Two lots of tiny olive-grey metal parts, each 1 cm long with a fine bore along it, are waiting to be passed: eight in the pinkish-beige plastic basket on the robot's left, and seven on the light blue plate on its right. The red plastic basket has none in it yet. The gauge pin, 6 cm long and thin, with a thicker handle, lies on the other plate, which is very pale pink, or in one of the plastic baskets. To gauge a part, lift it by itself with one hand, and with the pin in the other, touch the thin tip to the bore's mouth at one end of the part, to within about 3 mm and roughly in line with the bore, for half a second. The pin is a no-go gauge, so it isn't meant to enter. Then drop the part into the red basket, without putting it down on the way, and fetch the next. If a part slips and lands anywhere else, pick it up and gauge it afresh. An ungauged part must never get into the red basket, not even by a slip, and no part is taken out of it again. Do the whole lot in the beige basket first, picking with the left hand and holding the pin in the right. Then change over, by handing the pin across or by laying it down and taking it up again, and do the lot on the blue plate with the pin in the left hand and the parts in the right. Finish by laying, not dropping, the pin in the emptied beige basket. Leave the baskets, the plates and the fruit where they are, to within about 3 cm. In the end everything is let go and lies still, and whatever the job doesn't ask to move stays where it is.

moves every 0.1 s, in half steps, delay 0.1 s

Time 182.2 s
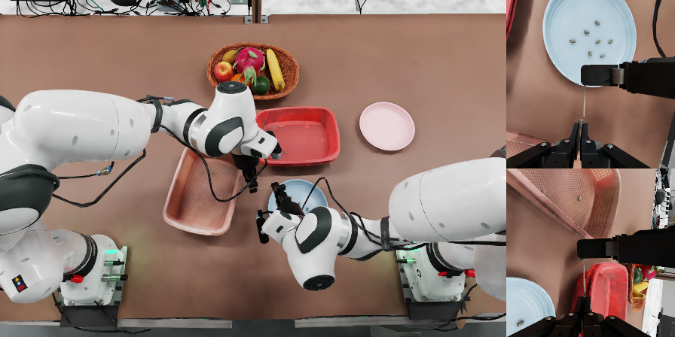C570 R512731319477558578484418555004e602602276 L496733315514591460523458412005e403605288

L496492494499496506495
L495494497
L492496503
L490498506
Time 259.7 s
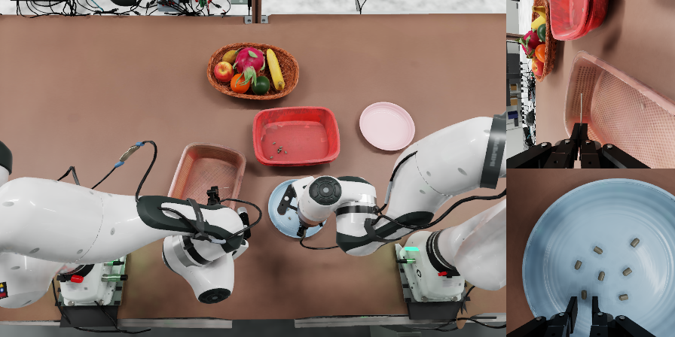C570 R538761296500600500543500590021e605603289 L466732316490558581507582443004e398600269

hold
hold
hold
hold
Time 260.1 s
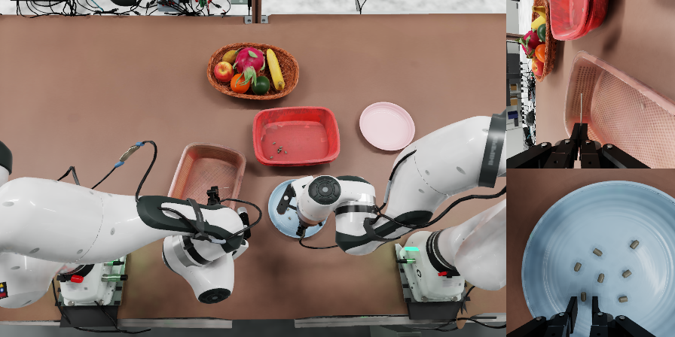C570 R537762296500600500543500590021e604603289 L466732316490558581507582443004e398600269

hold
hold
R500500500501500498479
R500500500501500498479
R500500500501500498480
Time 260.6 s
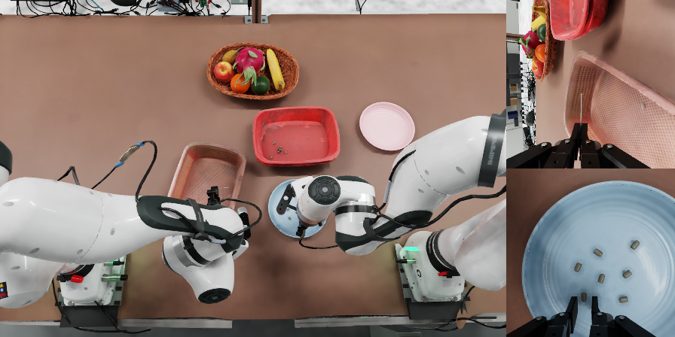C570 R537762296500600500543500590013e604603289 L466732316490558581507582443004e398600269

R502500501501500498495
R502500501501500498495
R504500502501500498495
hold
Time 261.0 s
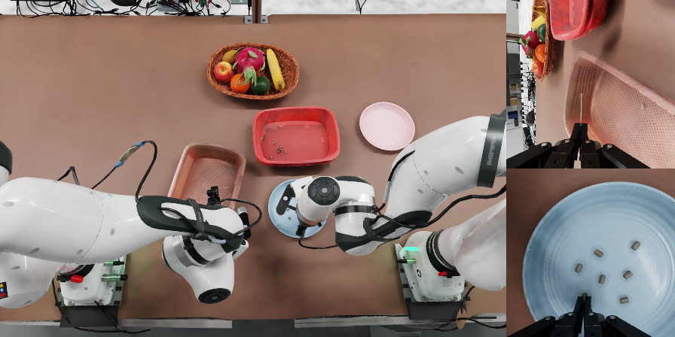C570 R537762296500600500543500590005e604603289 L466732316490558581507582443004e398600269

hold
hold
hold
R496462503494494499495
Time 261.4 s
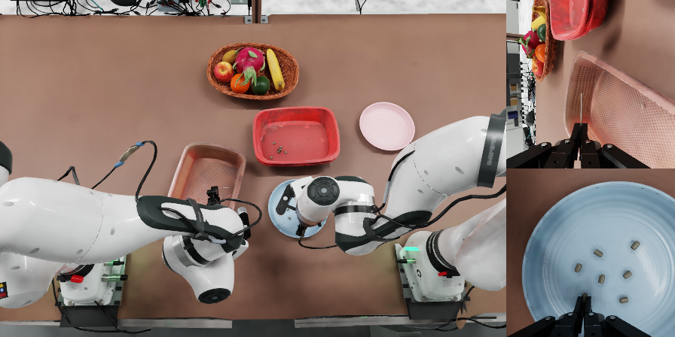C570 R537762296500600500543500590005e604603289 L466732316490558581507582443004e398600269

R491426505489486499495
R470410516485478499495
R454404535486474502495
R442418545486474502495
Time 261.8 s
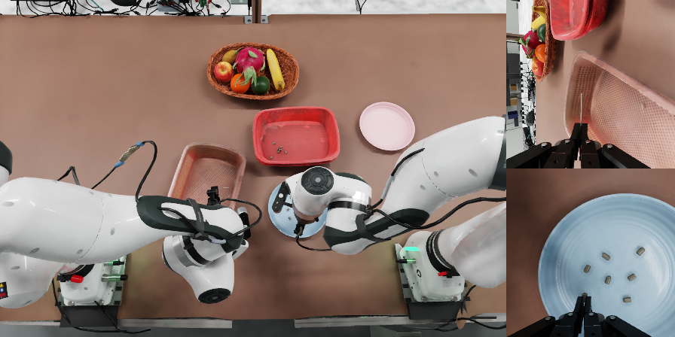C570 R534755296502600494538505593005e607602288 L466732316490558581507582443004e398600269

R435434542483476503495
R426448537480476504495
R420458532475476506495
R414466530472476507495
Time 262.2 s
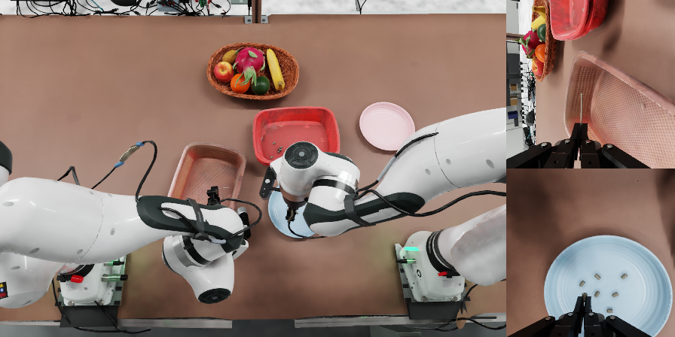C570 R526745304504599490526508596005e608601288 L466732316490558581507582443004e398600269

R411470528468476507495
R408470529468474507495
R406468530467474508495
R405466531469474509495
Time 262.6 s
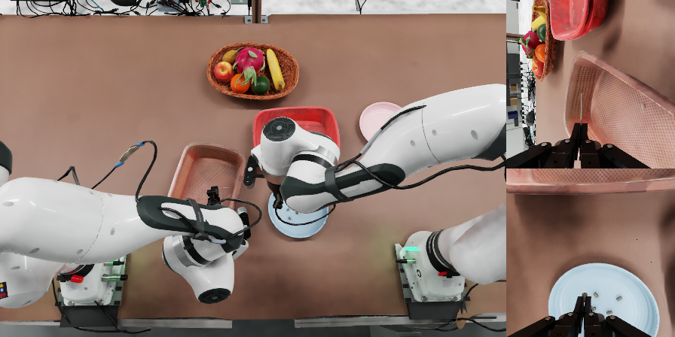C570 R515739309505598481515518597005e604605296 L466732316490558581507582443004e398600269

R404464533471474510495
R406464534470474512495
R410464534472474511495
R430474526478480509495
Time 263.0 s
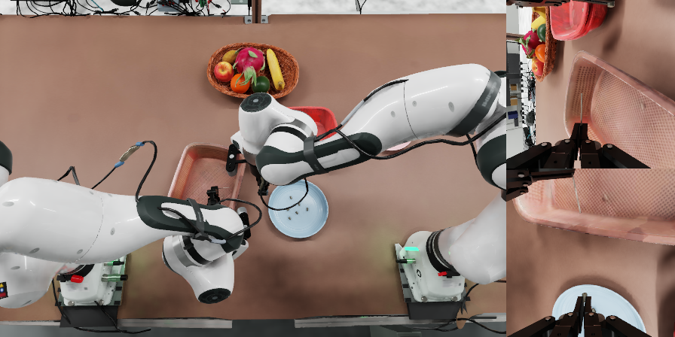C570 R503734314506595470504530595005e599612306 L466732316490558581507582443004e398600269

R432480520480482510495
R438484512482482509495
R441484507484482510495
R445484504487484509495
